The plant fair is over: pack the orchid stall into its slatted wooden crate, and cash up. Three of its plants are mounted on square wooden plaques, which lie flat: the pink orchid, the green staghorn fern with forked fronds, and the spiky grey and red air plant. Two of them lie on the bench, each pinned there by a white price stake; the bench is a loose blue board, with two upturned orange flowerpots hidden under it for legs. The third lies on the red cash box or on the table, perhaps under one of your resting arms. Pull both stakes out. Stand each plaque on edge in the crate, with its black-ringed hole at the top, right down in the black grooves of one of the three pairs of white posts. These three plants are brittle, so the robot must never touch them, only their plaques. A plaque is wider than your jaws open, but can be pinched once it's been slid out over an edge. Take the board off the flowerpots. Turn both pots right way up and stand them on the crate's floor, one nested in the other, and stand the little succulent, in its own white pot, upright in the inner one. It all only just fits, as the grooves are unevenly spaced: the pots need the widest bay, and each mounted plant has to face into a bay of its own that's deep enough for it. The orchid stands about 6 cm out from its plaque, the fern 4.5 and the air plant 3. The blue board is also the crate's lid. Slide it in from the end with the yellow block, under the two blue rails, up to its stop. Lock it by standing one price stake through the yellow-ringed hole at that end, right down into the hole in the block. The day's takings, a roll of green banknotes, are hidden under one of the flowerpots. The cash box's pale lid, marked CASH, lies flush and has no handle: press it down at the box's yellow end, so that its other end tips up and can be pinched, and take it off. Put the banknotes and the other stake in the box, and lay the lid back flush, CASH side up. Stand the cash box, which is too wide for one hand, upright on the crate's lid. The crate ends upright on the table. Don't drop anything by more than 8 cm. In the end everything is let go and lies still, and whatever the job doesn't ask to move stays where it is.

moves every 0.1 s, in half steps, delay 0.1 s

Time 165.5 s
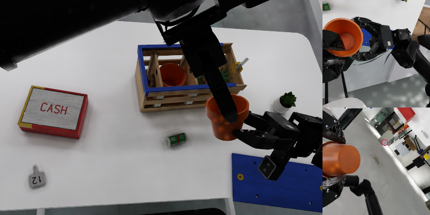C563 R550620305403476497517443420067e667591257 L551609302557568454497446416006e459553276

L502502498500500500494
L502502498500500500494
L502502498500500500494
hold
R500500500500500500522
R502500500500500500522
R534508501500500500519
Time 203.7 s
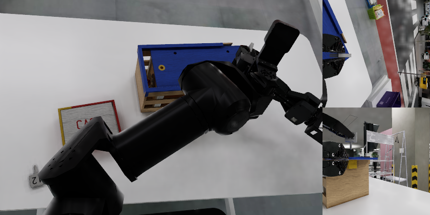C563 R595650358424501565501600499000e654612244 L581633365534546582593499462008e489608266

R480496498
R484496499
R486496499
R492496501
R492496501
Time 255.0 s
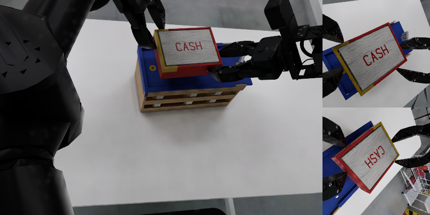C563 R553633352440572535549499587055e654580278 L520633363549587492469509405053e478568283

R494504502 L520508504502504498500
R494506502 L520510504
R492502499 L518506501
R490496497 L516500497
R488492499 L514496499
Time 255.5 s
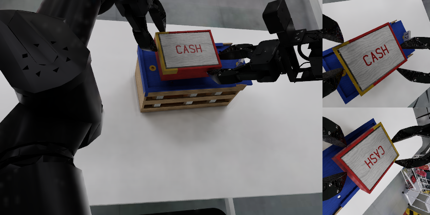C563 R554636352440572535550499587055e654581278 L521636364549587492468509406053e483569284

R488492499 L514494499e510498503
R488492497 L514496499
R488490499 L514494499
R488490499 L514494499
R488492499 L514492499
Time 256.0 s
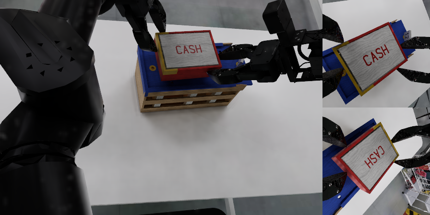C563 R554636352440572535550499587055e654581278 L521636364549587492468509406053e484569284

R488492499 L514492499
R488490499 L514494499
R488492499 L514494497
R488492499 L514494497
R488490499 L514492499e508500501
R488490499 L514492499e512500503
R488490499 L514494499
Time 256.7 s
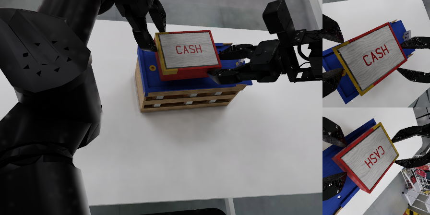C563 R554636352440572535550499587055e654581278 L521636364549587492468509406053e483569284

R488490499 L514494499
R488490499 L514494499
R488498495500502502500 L516502495
R491506489 L517508493500504496500
R487508487 L515514491e518508501
R487508491 L514514495
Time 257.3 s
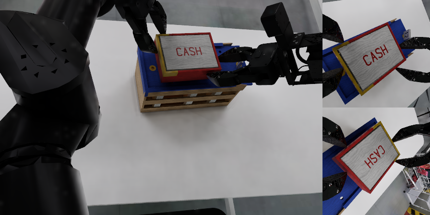C563 R554639351441572536551499586055e654582277 L522638363549587491467509406053e483570284

R488502495 L514504497
R488502495 L514504497
R488504497 L516506499e530506504
R488504497 L514506499e536504505
R488504497 L514504499e534506505
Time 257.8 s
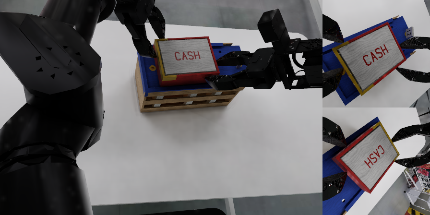C563 R555641351441572536551499586055e655583276 L522641363550586491467509406053e484571284

R486504497 L510508501e526508502
R484500495 L508510499e518510499
R485500493 L510506499
R487498493 L512500499
R487498493 L512500497
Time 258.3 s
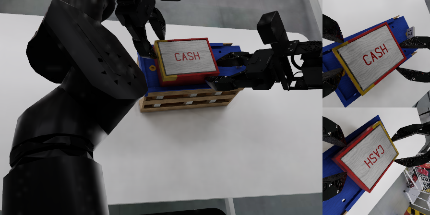C563 R555642352441572537551498586055e655584276 L522642363549587492467510406053e488572285

R487498493 L512500497
R487498493 L512498499
R487498493 L512498499
R487498493 L512500497
R487498493 L512500497
R487498493 L512500499
R487498493 L512498499
R487498493 L512498497
R487498493 L512500497
R487498493 L512500499
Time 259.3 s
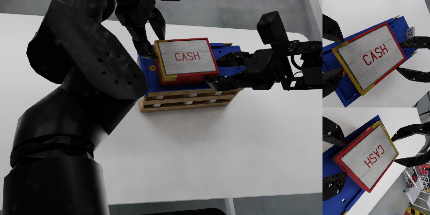C563 R555642352441572537551498586055e655584276 L522642363549587492467510406053e488571285

R503494488500498504507 L496496496500502498517
R517492485500498504507 L479490492500502498517
R523464488500500502506 L470456494500500498513
R525440492 L468422495500496500506
R525416488502500498520 L464408473502498500512e362388469
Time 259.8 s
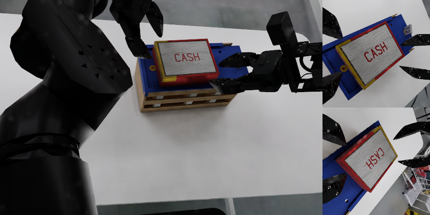C563 R557636348438570535550501586061e659581273 L519635362551586491467510406069e478565282

R534412479502500498519 L454412444500502502510
R543416469502502498515 L453416438502500500508
R547418466502502498507 L453422436
R530452480 L465456461
R514484499e504502494 L487486489
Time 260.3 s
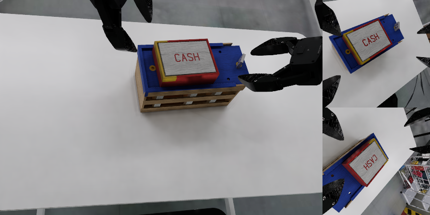C563 R565616341439570536551499586080e666573270 L509615348551586492467511406079e454546273

R506504498e498510498 L494504498
L492504501e496510500
R502504498 L492502501
R502504498 L496500502
R502504498 L496500502
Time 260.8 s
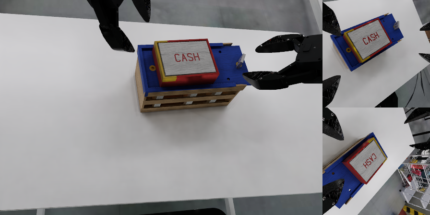C563 R565616341439570537551499586080e666573270 L509616348550586491466510406079e452545271

hold
hold
hold
hold
hold
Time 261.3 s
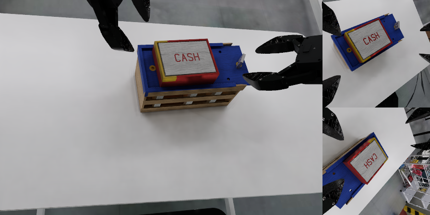C563 R565616341439571536551499586080e666573270 L508616348550586492466510406079e452545271

hold
hold
hold
hold
hold
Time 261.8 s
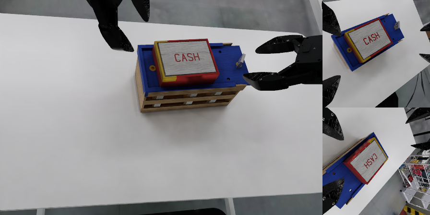C563 R565616341439571536551499586080e666573270 L508616348550586492467510406079e452546271

hold
hold
hold
hold
hold
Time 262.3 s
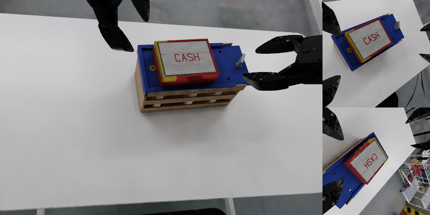C563 R565616341439571536551499586080e666573270 L508616348550586492467510406079e452546271

done
